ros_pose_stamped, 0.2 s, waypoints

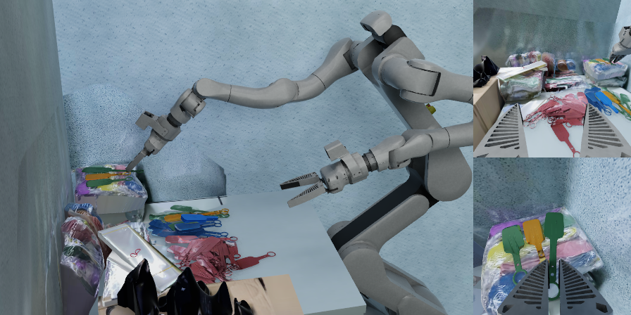R 821 -172 186, 65 -18 -74, -23 -97 4, 18. L 337 257 242, 93 -1 -37, -2 -100 -2, 119. Camera 641 1722 900, -10 -93 -34, -99 11 0
right_pose: {position: {x: 0.8208, y: -0.1716, z: 0.1858}, orientation: {x: 0.926, y: -0.101, z: 0.359, w: 0.059}}
right_gripper: {position: 0.0184}
left_pose: {position: {x: 0.3367, y: 0.2574, z: 0.2423}, orientation: {x: -0.827, y: 0.015, z: -0.562, w: 0.002}}
left_gripper: {position: 0.1189}

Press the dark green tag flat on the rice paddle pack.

right_pose: {position: {x: 0.8219, y: -0.1705, z: 0.1876}, orientation: {x: 0.925, y: -0.103, z: 0.361, w: 0.055}}
right_gripper: {position: 0.0200}
